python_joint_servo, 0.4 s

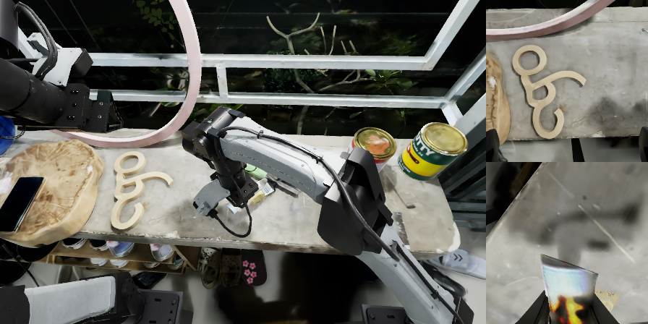R joints 57 144 136 -90 -1 -77, 243 80 71, -10 -11 -99, 71 69 -14, 24. L joints 12 77 98 -85 6 12, 271 339 317, 46 -2 -89, -2 -100 1, 98. Camera -17 33 629, 56 7 -83, 6 -100 -4
right.servo_j([0.995, 2.521, 2.380, -1.574, -0.019, -1.349])
right.gripper.move(0.024)
left.servo_j([0.214, 1.337, 1.705, -1.476, 0.112, 0.202])
left.gripper.move(0.098)

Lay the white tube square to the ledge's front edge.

right.servo_j([1.070, 2.480, 2.357, -1.548, 0.018, -1.674])
right.gripper.move(0.000)
